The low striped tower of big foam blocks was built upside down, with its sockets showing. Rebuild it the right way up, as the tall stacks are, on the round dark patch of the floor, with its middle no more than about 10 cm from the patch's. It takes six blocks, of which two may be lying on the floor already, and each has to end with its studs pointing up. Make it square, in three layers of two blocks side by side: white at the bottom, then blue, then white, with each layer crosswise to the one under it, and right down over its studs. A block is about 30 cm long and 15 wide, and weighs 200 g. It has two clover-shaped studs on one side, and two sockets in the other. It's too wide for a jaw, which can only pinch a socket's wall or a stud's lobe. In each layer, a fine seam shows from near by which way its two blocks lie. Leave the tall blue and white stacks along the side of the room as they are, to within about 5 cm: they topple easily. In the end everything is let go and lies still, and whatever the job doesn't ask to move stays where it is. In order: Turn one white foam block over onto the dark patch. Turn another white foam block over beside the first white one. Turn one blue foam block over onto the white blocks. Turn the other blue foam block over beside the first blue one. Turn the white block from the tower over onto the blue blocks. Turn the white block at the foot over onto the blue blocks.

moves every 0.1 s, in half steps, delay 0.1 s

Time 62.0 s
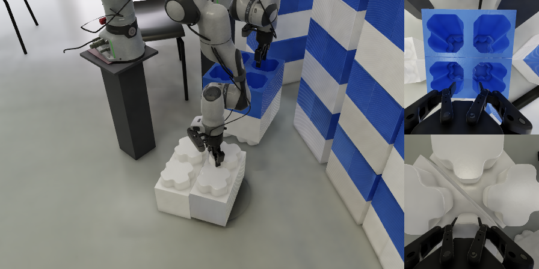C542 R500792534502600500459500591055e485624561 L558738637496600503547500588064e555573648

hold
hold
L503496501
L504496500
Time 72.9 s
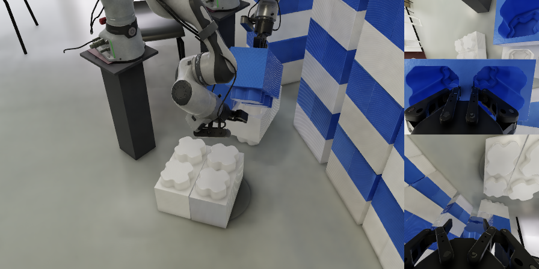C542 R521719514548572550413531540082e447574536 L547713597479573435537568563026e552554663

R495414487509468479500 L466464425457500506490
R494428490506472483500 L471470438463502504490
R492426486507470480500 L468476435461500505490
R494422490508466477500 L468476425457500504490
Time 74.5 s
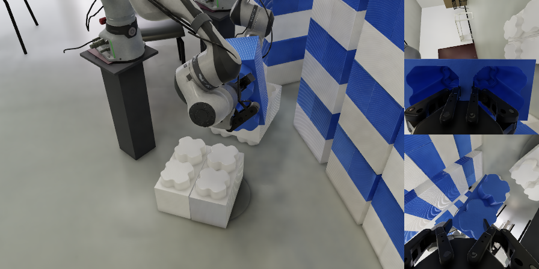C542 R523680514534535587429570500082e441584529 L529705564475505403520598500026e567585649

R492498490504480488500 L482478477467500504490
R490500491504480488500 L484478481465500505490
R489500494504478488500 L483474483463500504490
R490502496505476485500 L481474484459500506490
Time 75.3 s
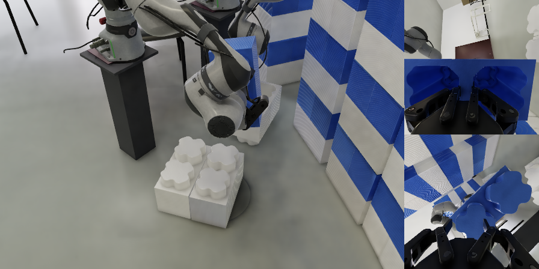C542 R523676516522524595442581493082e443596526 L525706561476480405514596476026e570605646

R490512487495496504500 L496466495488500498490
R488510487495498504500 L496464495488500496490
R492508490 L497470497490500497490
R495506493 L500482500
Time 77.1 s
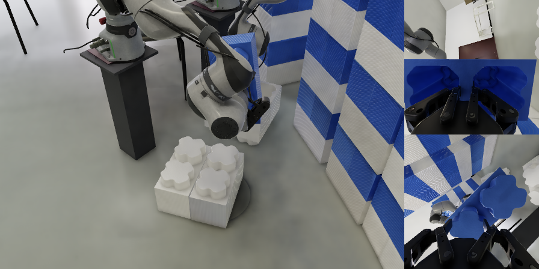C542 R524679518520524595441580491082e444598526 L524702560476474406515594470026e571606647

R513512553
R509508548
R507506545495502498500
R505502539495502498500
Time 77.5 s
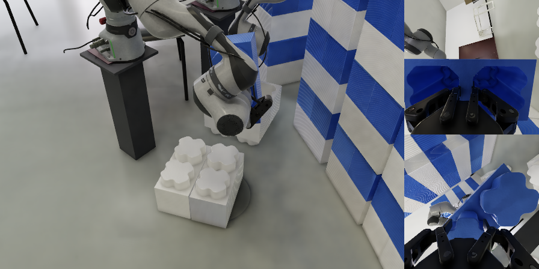C542 R526681525518524595440579491082e445596526 L524702560476474406515594470026e571606647

R505502535494502496500
R506502530494502496500
R506502526494504496500
R506502526494504496500
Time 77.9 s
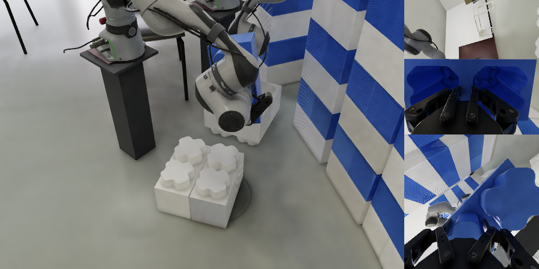C542 R527682529518525595439579491082e445593527 L524702560476474406515594470026e571606647

R505502524496504495500
R504500520496502495500
R504498516495502493500
R505498507493504494500
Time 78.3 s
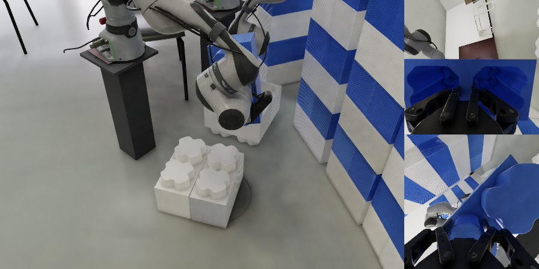C542 R527683531518524595439579491082e445592527 L524702560476474406515594470026e571606647

R504496500493504494500
R504496499494504496460
R502496499494504496460
R503496501496504495460
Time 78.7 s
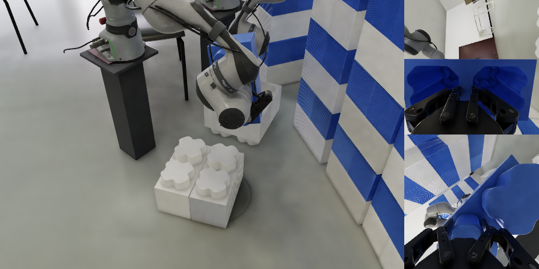C542 R527682532518525595439579491074e445592527 L524702560476474406515594470026e571606647

R503498501496504495460
R503498501496504495460
R501498504496502495460
R501496504496502495460
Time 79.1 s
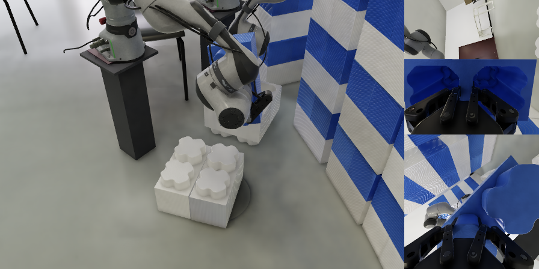C542 R527683531518525595440579491055e445591527 L524702560476474406515594470026e571606647

R501496502497502497460
R501496502497500497460
hold
R503500503
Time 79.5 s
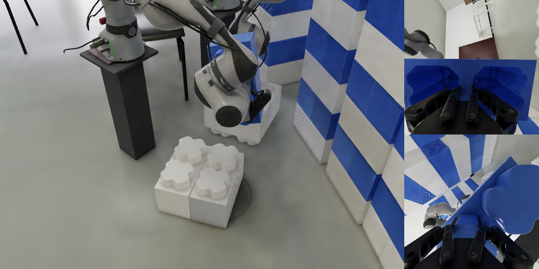C542 R527682531520526594441580490055e444589528 L524702560476474406515594470026e571606647

hold
hold
hold
hold
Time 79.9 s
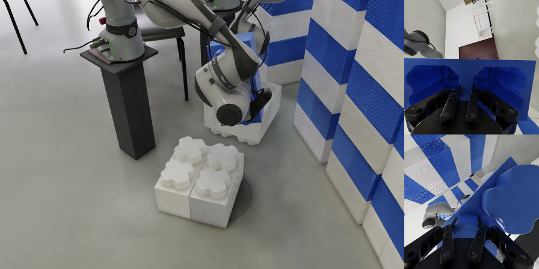C542 R527682532520527594441580489055e445588528 L524702560476474406515594470026e571606647

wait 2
L499502498501500502538
L499502498501500502538
L499502498501500502538
L502502499500500500529
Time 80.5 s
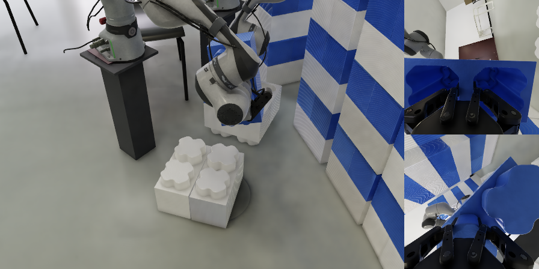C542 R527682532519527594441580489055e445588529 L524702560476474406515594470040e571606646

R498500494 L504500499500500500519
R497500493 L506500500500500500509
R497500493 L506500500
R498500494 L506500500
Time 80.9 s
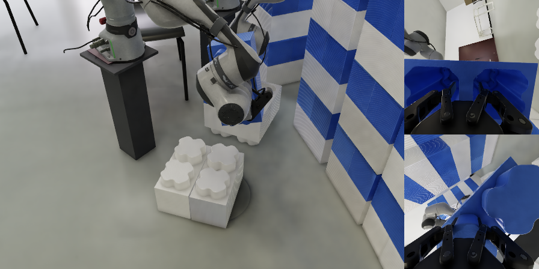C542 R527682532519527594441580489055e445588529 L523702560476474406514594470064e570606646

R498498494 L506500500
R500498496 L504502500
L503502501
hold
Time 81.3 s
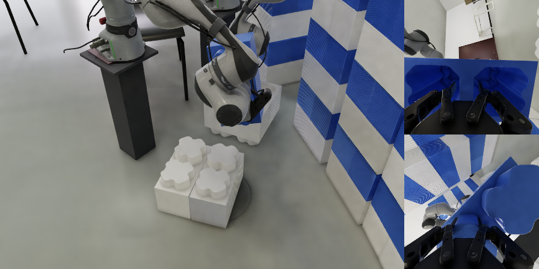C542 R527682532520527594441580489055e445588528 L524702560476474406514594470064e570606646

hold
R500496496 L501506514
R499494492 L503510529
R498490484 L508516553
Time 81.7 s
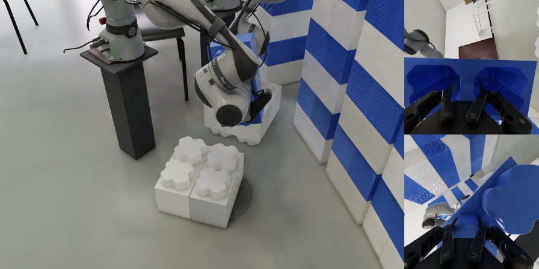C542 R527682531520527594441580489055e445589528 L525702560476475406515594471064e571606647

R493488477 L510520574
R487490477496494500490 L501512577493510488500
R481494480490486497490 L490502573488518477500
R473498485483480496490 L482494568484526465500
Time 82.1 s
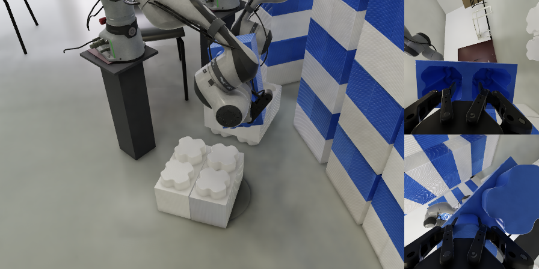C542 R527681528520529594442581488055e445589528 L526706569471476407517594471064e572606648

R470502490478476494490 L473490562482530460500
R465506494475474491490 L471490561480534456500
R462506498472472490490 L466490561481536454500
R460508497470472490490 L465492564481536454500
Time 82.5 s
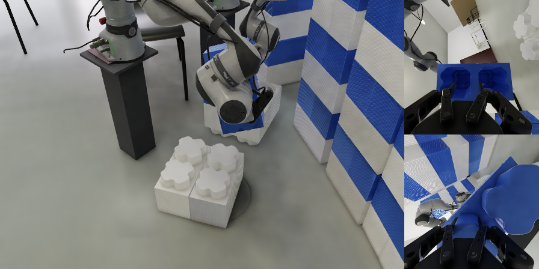C542 R524683526513536592448582475055e445588529 L524707579453478414529588462064e572604648

R457510496470474490490 L464496566481538454500
R452514498468474491490 L466502570481538454500
R446516500468474491490 L467508574481538454500
R441520502468474491490 L468512577483538453500
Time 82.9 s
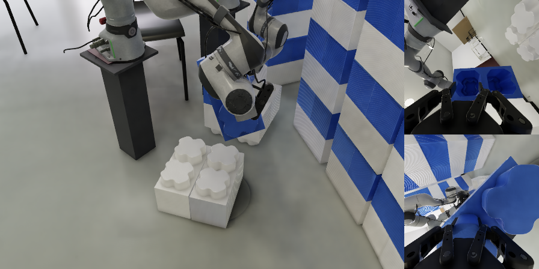C542 R521685524507545589454581462055e446585530 L521708587437483424538579451064e569600646

R439520503468474491490 L469514579483536453500
R434522503468474491490 L470514581481536454500
R430524502468474491490 L469512584482538455500
R428524503468474489490 L470514585482538455500
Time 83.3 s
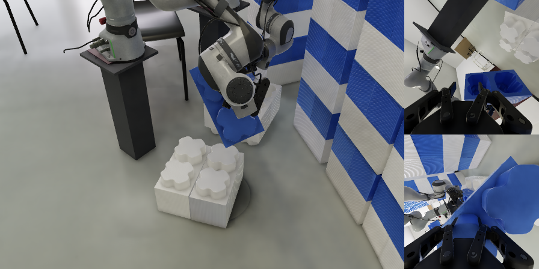C542 R515689523500557582464577447055e445578533 L519712599421496439545564438064e565595644

R425524502468474489490 L470514587484538455500
R437514504475480493490 L475504566487526467500
R438512506476480494490 L475502562486526471500
R441512502478482494490 L477500561487524473500
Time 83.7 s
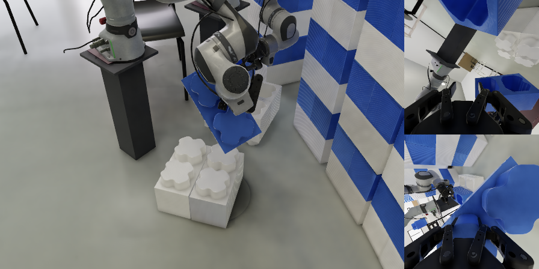C542 R510693523496565576472572436055e444573535 L517715608413509451546553428064e561591643

R442514502478482494490 L480504562487524473500
R451508500483484496490 L483498550490518480500
R453504502483486496490 L483496543491516482500
R459504499483486496490 L484494541490516485500
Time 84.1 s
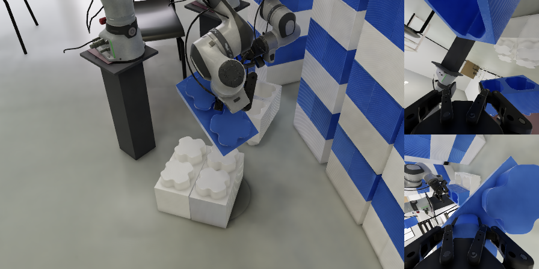C542 R506696524495570571477569431055e443569537 L516718613411517458545546423064e558588642

R459504499483486496490 L484496541490516487500
R459502499484486498490 L485494538490516487500
R461502499486486497490 L485496538490514487500
R461502499486488497490 L484494536493514488500
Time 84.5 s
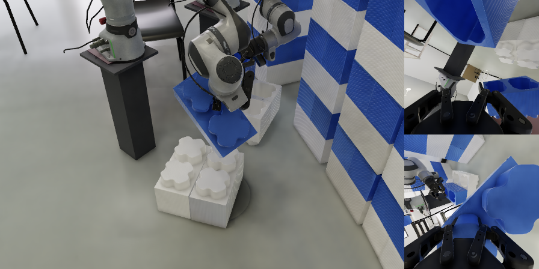C542 R504697524494572569480566428055e442567538 L516719616410521462544542420064e557586642

R462502496486488497490 L484494536493514488500
R464500497488488498490 L485490532493512492500
R469496497488490498490 L486488525493510494500
R473494496490492497490 L487488522494508496500
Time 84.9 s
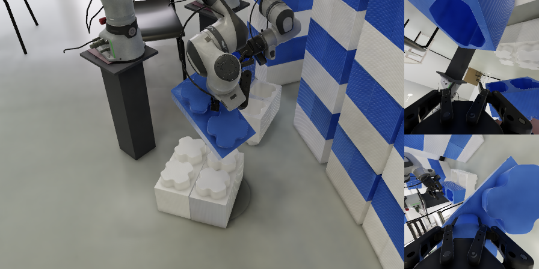C542 R502699524493574567482565426055e442566539 L515720619410525465542539418064e555584642

R475494497491492499490 L489488520495506498500
R475492497491492499490 L489488520495506498500
R477494496491492499490 L489488520493506499500
R480492497493494499490 L489490515496506500500
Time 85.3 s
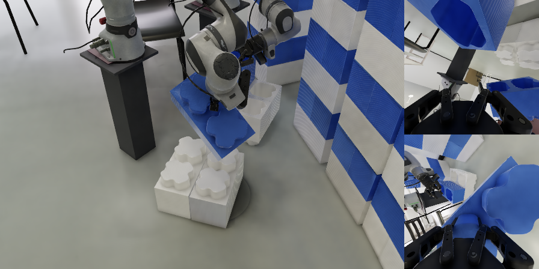C542 R501699524492576565483563424055e441565539 L514719620409526466542537417064e555583642

R485494500496496500490 L493492509
R491496499 L497494503
hold
hold
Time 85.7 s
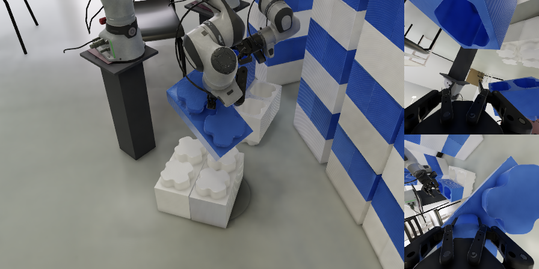C542 R498697524491577563485562423055e441562541 L513718621409526468540536416064e554582642

R504504499
R504504499
R504504499
R504504499
R504504499
R504504499
R504504499
R504504499
R490516497494494496490 L498510522496508489500
R475528497487488494490 L496520543492518475500
R461538500482482492490 L496528560490528465500
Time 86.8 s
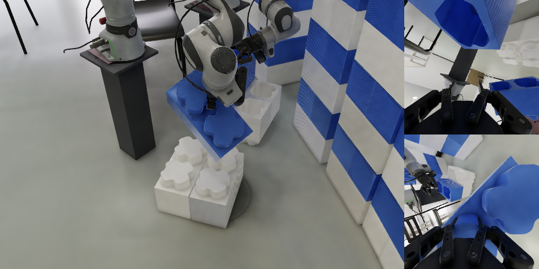C542 R498699523491579561488560421055e441562541 L514720624409528470539533414064e552581642

R451540507477480492490 L494526565490532459500
R445536509477480490490 L493522563487534458500
R444530510475480491490 L495520562487534456500
R441524509475480491490 L497518564487534456500
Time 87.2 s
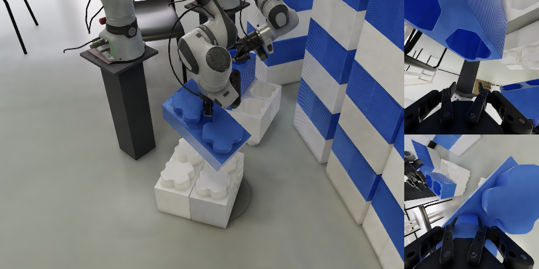C542 R492709522490585551498551414055e440561542 L513725633412545483529521407064e546577641

R443522508475480491490 L501516562487534456500
R444524510475480491490 L503516557487532456500
R445526509475478491490 L506516552487530456500
R448528510475478491490 L505516545485530457500
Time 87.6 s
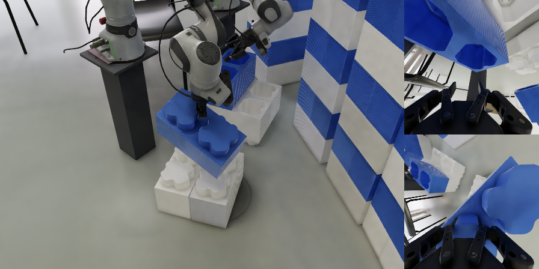C542 R487714522490591541508542409055e439559543 L513729642421560495516512402064e538572642

R452528509475478491490 L504516543485530457500
R455530507475480491490 L505514539485530457500
R460530507473480491490 L504514537485530457500
R464530508472480490490 L507512534485530457500
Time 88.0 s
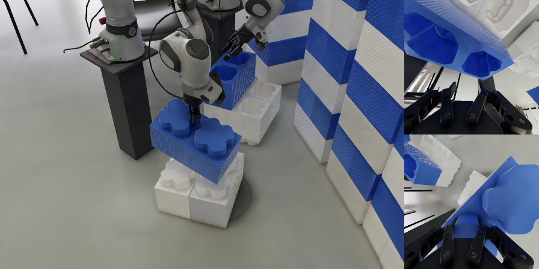C542 R480722522491596528520529406055e439558544 L515733649435576502500503400064e529567643

R469532508474480489490 L508510531485530457500
R475536508475480491490 L510508526487530456500
R479540506477480490490 L513508523487530458500
R486546508477482490490 L514506518487530458500
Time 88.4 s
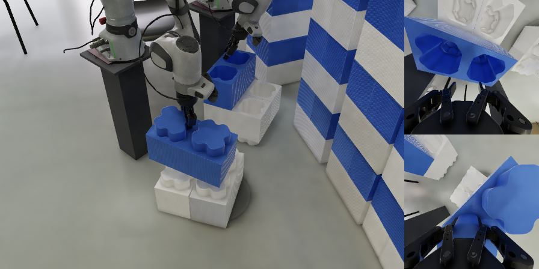C542 R475728522494599512534514407055e444560545 L517736654457590506481497402064e518565644

R490548508477484490490 L517506515487530458500
R495536509483490494490 L511502511490522470500
R499532509490496497490 L510502509491518473500
R504528505 L513502506495516476500
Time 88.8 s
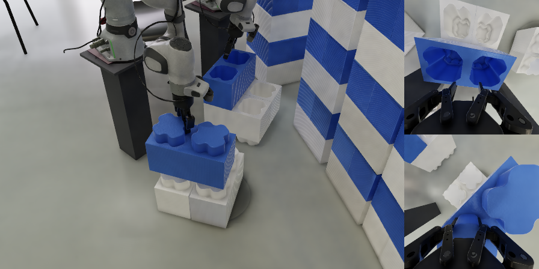C542 R473735523497600503542504410055e452565545 L519736655473596505467496406064e508564645

R504526499 L517504504495514476500
R502526495497506497490 L519504503496512478500
R504520494499506496490 L515506500496508484500
R505520496 L517508500495508483500
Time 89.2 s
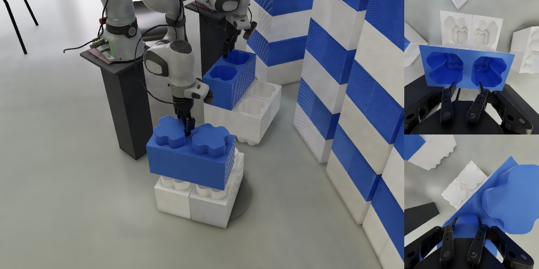C542 R473738524497600502543503410055e454567545 L520736656481598504460496409064e503565646

R506520498 L521510498496510480500
R506522498 L523510497495512476500
R506522498 L521510494494514474500
R506518498 L516510496496510480500
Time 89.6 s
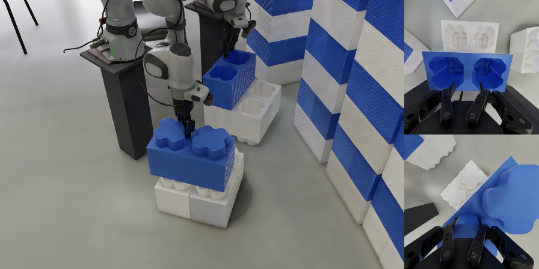C542 R473740524498600502543503410055e455570543 L522736656490599502453497412064e496566648

R505512496 L512510497499504486500
R505508496 L512510497500500489500
R505504496 L515508494499498492500
R504502499 L515508494500496494500
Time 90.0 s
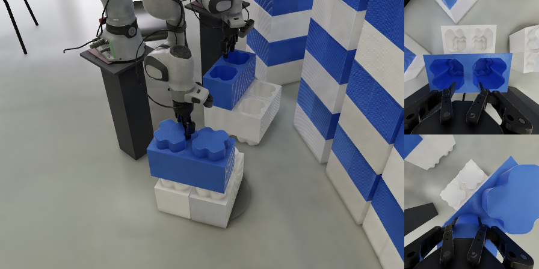C542 R473742523498600502543503410055e456571543 L522736656494600502450498414064e491567649

R504502499 L513506495500496494500
L509506496500496496500
L506506498
L502504499
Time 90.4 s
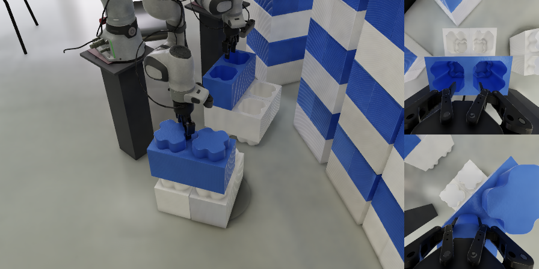C542 R473742523498600502541502409055e456572543 L523737655496600501451499413064e490568648

hold
hold
hold
L496498501
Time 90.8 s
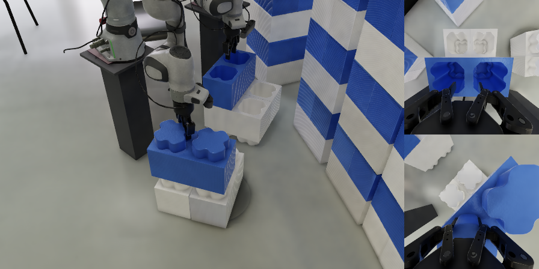C542 R474742523499600502541502409055e456572542 L524738655497600501452500413064e490569648

L494498502
L494498500
L496498500
hold
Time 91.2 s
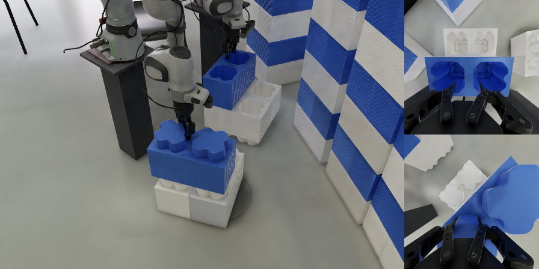C542 R474742523499600502541502409055e456572543 L524738655497600502451500413064e491569648

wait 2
R500504500498498501490 L501526497
R503508501 L500548496
R503508501496498500490 L501554497
R503512501 L501560502
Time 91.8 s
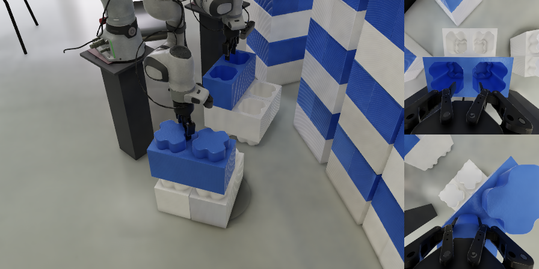C542 R474742523499600501542501409055e457573543 L523740654497600501452499412064e490571646

R501516502 L501562504
R498518501 L501558504
R499518498 L501556504
R499514498 L501542504
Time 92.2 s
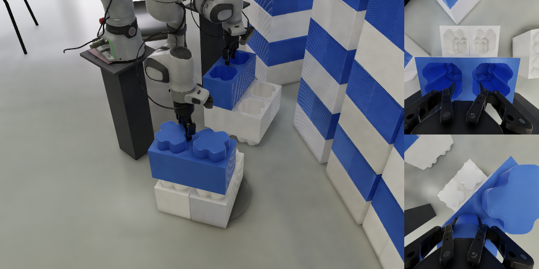C542 R474744524499600500542501409055e459574543 L523746655497600502452500412064e488577644

R501516497 L501538502
R501518497 L499534503
R501514497 L498528501
R501518497 L499524503
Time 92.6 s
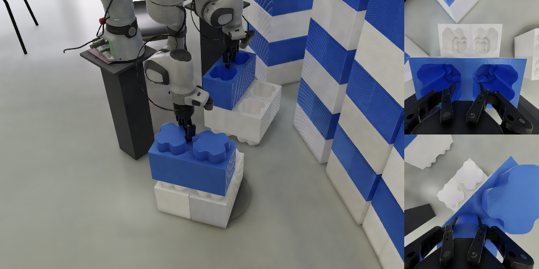C542 R474746523499600500542501409055e460576543 L524750655497600502452500412064e487581642

R499518498 L499522503
R499518498 L499518503
R500520500 L499516503
R502520499 L497514503
